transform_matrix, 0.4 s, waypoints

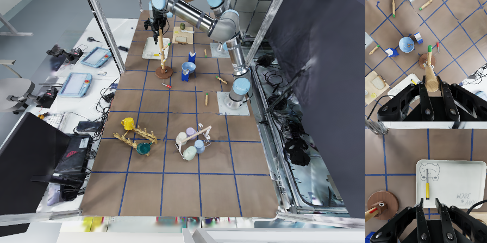R 701 -239 158, 6 0 -100, 1 -100 0, 38. L 616 16 389, 0 2 -100, 64 77 1, 35. Camera 447 1137 1015, -2 -49 -87, -100 -1 3
right matrix: 0.998 0.005 0.059 0.701 0.005 -1.000 0.001 -0.239 0.059 -0.001 -0.998 0.158; gripper: 0.038
left matrix: -0.765 0.643 -0.004 0.616 0.643 0.765 0.017 0.016 0.014 0.010 -1.000 0.389; gripper: 0.035

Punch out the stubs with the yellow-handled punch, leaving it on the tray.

right matrix: 0.998 0.005 0.061 0.701 0.005 -1.000 0.001 -0.239 0.061 -0.001 -0.998 0.158
left matrix: -0.766 0.642 0.000 0.616 0.642 0.766 0.015 0.016 0.010 0.012 -1.000 0.385; gripper: 0.000
